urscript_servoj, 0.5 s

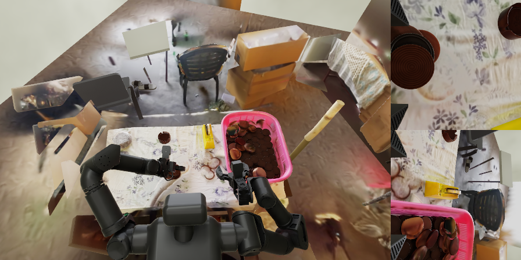R joints 7 -47 -26 -157 -125 60 -77, 375 -234 281, 82 11 -57, 15 -99 2, 108. L joints 50 154 32 -124 162 -3 36, 444 83 102, 33 -9 -94, -15 -99 4, 108. Camera -130 -41 1348, 57 -2 -82, -4 -100 -1
servoj([0.1223, -0.8244, -0.4619, -2.7382, -2.1876, 1.0548, -1.3454]) # right
rq_move(0) # right
servoj([0.8807, 2.6880, 0.5597, -2.1587, 2.8196, -0.0595, 0.6288]) # left
rq_move(0) # left

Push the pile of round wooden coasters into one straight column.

servoj([0.8834, 2.7735, 0.5717, -2.1476, 2.8952, -0.0753, 0.6509]) # left
